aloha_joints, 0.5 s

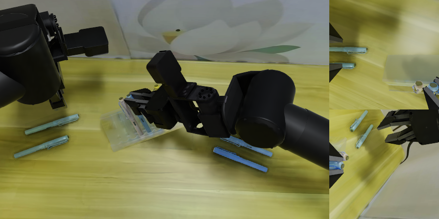R joints -37 -29 65 -107 -64 41 -11, 372 112 111, 28 74 -61, 81 -52 -26, 13. L joints -67 54 -85 -110 -4 76 -84, 373 276 121, -26 2 -97, -91 -33 24, 33. Camera 157 44 839, 26 0 -97, 1 -100 0
[-1.162, 0.935, -1.489, -1.921, -0.074, 1.327, -1.466, 0.31, -0.651, -0.507, 1.135, -1.869, -1.122, 0.709, -0.192, 0.12]

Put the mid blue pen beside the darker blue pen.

[-1.162, 0.935, -1.489, -1.921, -0.074, 1.327, -1.466, 0.31, -0.665, -0.487, 1.037, -1.962, -1.223, 0.840, -0.283, 0.00]
